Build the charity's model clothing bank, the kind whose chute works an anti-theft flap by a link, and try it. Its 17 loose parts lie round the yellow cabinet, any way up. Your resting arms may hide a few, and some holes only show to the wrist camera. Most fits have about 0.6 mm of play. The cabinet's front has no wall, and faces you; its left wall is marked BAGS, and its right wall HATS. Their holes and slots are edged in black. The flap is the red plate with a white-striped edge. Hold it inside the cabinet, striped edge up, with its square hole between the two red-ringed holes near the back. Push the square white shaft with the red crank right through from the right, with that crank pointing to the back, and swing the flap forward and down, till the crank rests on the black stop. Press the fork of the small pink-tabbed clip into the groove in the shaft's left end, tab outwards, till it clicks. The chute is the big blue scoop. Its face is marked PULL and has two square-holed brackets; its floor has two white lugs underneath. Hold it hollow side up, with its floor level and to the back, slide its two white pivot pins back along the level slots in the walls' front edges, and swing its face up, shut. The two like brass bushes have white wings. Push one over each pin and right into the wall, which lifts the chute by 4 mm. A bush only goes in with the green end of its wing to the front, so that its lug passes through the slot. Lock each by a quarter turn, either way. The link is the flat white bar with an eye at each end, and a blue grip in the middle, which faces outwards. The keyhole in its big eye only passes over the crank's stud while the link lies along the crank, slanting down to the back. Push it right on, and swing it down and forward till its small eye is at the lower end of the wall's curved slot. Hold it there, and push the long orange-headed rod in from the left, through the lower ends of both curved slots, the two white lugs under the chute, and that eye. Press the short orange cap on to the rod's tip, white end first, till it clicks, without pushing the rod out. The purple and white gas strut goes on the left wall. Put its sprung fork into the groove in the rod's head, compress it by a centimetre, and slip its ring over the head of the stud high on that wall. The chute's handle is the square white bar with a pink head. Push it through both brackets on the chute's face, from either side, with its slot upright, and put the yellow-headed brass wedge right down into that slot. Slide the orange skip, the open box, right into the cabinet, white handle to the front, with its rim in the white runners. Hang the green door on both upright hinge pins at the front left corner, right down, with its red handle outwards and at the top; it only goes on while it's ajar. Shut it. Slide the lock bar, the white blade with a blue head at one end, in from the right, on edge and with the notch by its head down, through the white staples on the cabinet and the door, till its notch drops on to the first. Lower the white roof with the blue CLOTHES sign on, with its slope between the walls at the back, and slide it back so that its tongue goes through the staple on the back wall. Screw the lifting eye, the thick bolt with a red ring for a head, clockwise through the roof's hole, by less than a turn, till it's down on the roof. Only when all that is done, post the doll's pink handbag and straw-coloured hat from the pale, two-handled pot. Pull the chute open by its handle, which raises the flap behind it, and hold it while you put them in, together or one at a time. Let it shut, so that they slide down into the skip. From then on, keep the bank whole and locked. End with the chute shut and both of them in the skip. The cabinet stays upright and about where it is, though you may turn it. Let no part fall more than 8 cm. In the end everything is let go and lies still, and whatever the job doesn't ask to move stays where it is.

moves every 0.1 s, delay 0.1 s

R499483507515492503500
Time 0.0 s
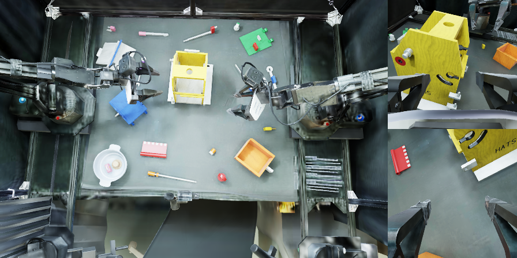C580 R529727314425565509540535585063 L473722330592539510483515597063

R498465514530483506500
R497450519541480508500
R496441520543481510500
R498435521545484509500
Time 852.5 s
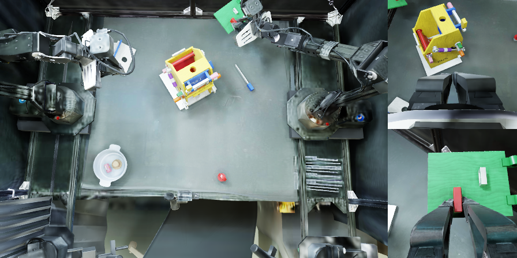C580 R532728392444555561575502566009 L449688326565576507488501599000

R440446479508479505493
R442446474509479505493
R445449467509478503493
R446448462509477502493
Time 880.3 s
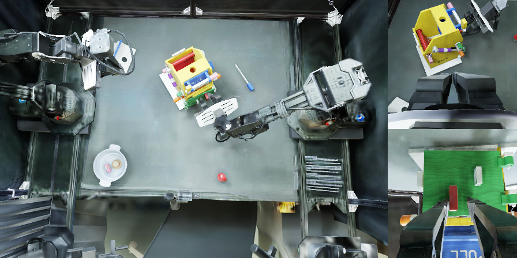C580 R508745326467569564412500453021 L449688326565576507488501599000

R500499510501494500500
R502499508
R502500506
R502499506
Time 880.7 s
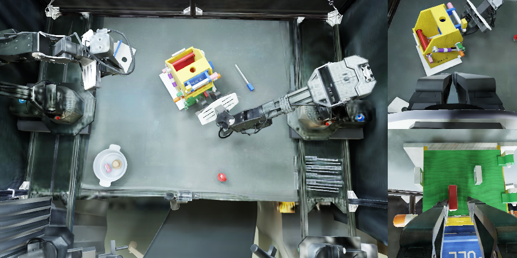C580 R507745328462569561415500447021 L449688326565576507488501599000

R503499506
R502499506
R502499506
R503499506
R503499506
R503499506
R502499506
R502499505
R501500504
R502500504
R501499504
R501500505
R501500505
R501499504
R501500504
R502500505
R501500504
R501500504
R501500504
R501500504
R501499504
R506491497
R511482489
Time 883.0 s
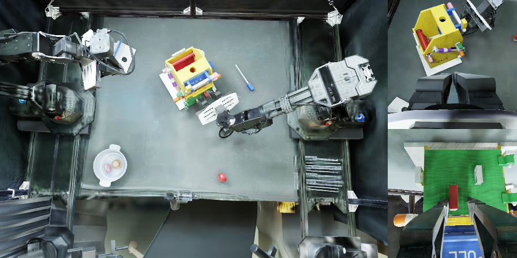C580 R508744328461569561416500446021 L449688326565576507488501599000

R514477482
R515477477
R511486484
R505494492
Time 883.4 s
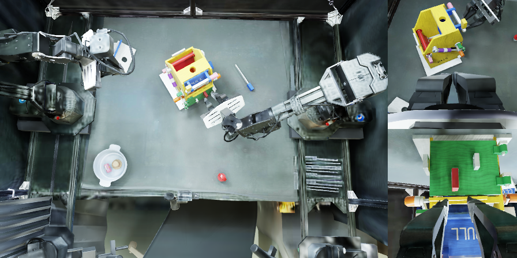C580 R512737323462569562415500447021 L449688326565576507488501599000

R503500499
hold
hold
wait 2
R503499495492505503540
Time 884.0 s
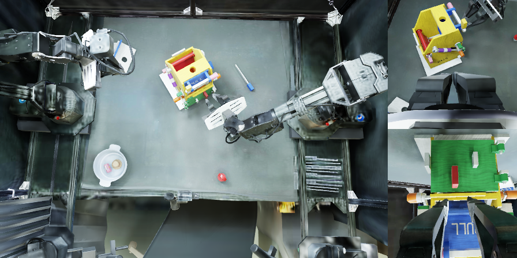C580 R513736322462569562415500447021 L449688326565576507488501599000

R506497492484510507540
R510493490473520513529
R513491492466528516510
R517492497464533517500
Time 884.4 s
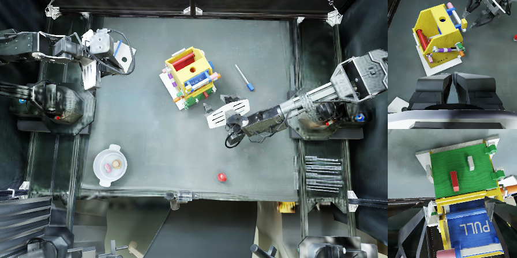C580 R516734318463578551409482462061 L449688326565576507488501599000

R518492499464535517500
R520495503466537515500
R522499506467540513500
R522502509469542512500
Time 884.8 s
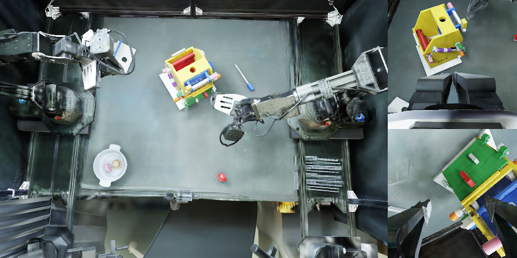C580 R522731318464588531411458515062 L449688326565576507488501599000

R522504510470543512500
R523507512472543510500
R524509513472544509500
R523511514473546508500
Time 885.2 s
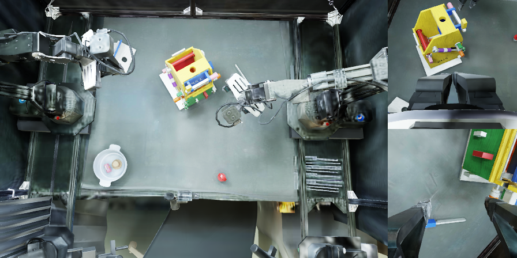C580 R531732322464592517439463570062 L449688326565576507488501599000

R522513513474547508500
R521514513475547507500
R521514512476547507500
R520515513477547506500
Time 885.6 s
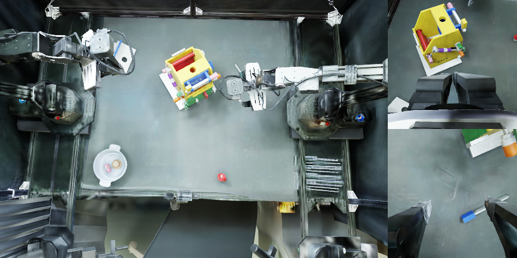C580 R540736327463592509491487599062 L449688326565576507488501599000

R520516513477547506500
R519517513477547506500
R519517513477548506500
R517517512478548506500
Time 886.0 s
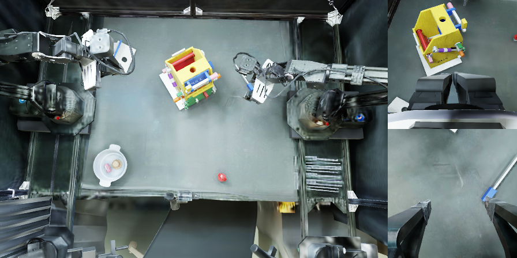C580 R548741331460591506546515587062 L449688326565576507488501599000

R516517513478549506500
R515516514479549507500
R516517514479549507500
R515516516480549507500
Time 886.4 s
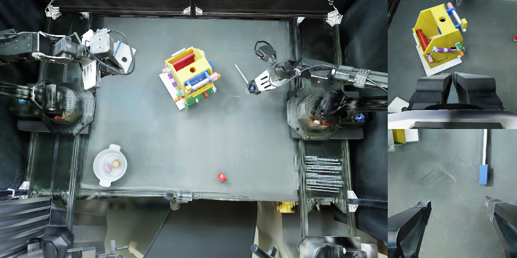C580 R554747335455589506583538541062 L449688326565576507488501599000

R516516516480549507500
R513513515484541506500
R511511513487533505500
R506508508493519502500
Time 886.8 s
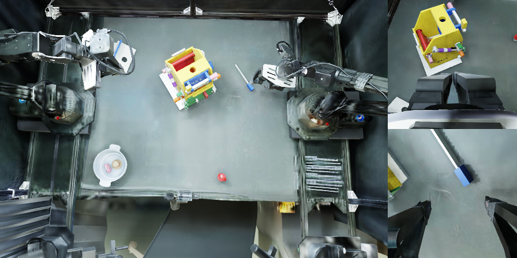C580 R559751340452587512586549484062 L449688326565576507488501599000

R503505505496510501500
R501504502498504499500
R501503502499503499500
R501502502
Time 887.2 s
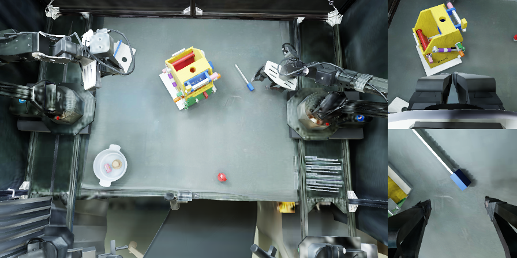C580 R560752341452587514582550472062 L449688326565576507488501599000

R500502502
R501504501
R500503501
R500503501
R501504500
R501503500
R500503501
R500504500
R500503500
R500502501
R500503500
R500503501
R500504500
R500504500
R500502501
R500503501
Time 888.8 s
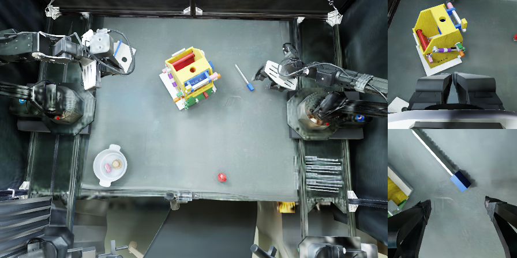C580 R560752341452587515582550472062 L449688326565576507488501599000

R500503500
R500502501
R500503500
R500503500
R491492503502499504470
R482480505506498508470
R471464507511496515482
R461451508515495520500
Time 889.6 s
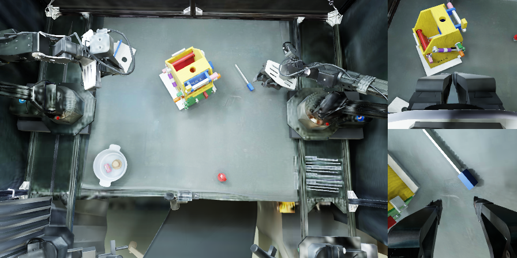C580 R558748342447583518579556476035 L449688326565576507488501599000

R456444505515495523500
R455440501515495524500
R457440493513495524500
R458440489512496524500
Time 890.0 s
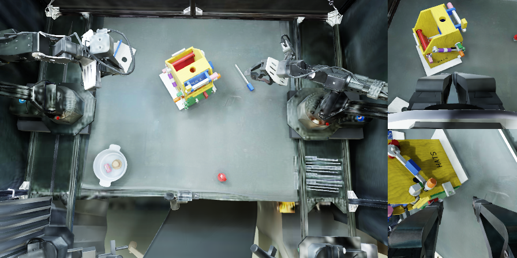C580 R544729342426561526562578494033 L449688326565576507488501599000

R458451478511496522500
R457460470510497519500
R470497467511499505500
R485531470511503492500
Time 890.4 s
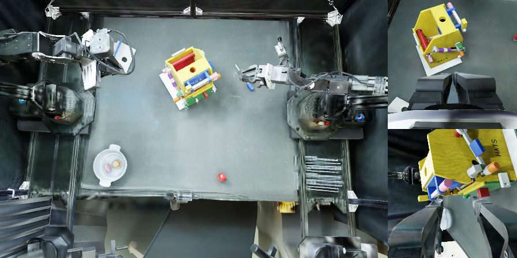C580 R531714333411537528541591509033 L449688326565576507488501599000

R502554479513506482500
R514565486516505476500
R525565494520504474500
R532564500522503473500
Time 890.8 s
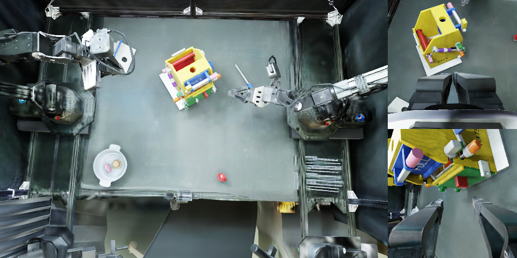C580 R531730324421548537558579521033 L449688326565576507488501599000

R539558507526502472500
R545554512528501471500
R550546520531499470500
R553540526534498470500
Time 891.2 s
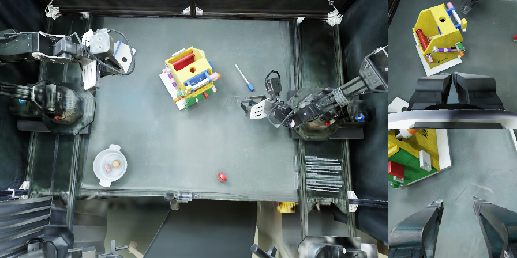C580 R544749325439559554579546539033 L449688326565576507488501599000

R547527528531499474500
R539516527527498479500
R525507519516499488500
R513502511508500494500
